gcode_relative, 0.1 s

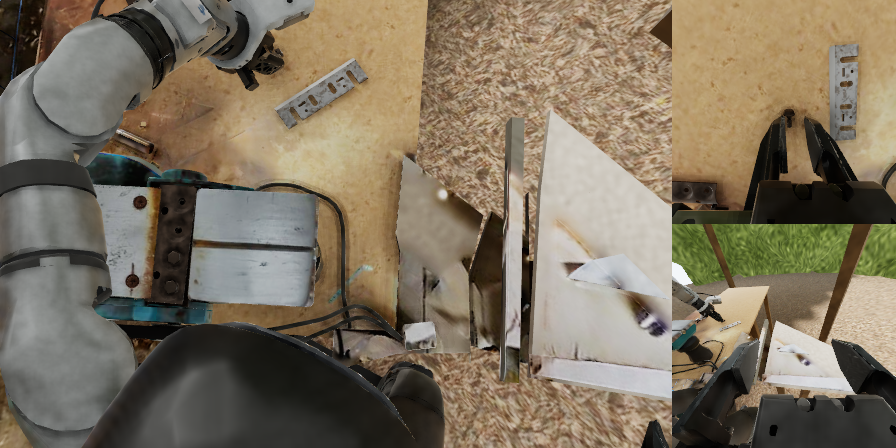R 167 -275 231, 88 40 -26, 40 -91 -4, 80. L 356 217 20, 32 -23 -92, -55 -83 2, 20. Camera 108 10 761, 14 7 -99, 45 -89 0

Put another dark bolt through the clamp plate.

T2 G91 G1 X0.3 Y0.4 Z0.1 A0.0 B0.0 C0.0 S21.3
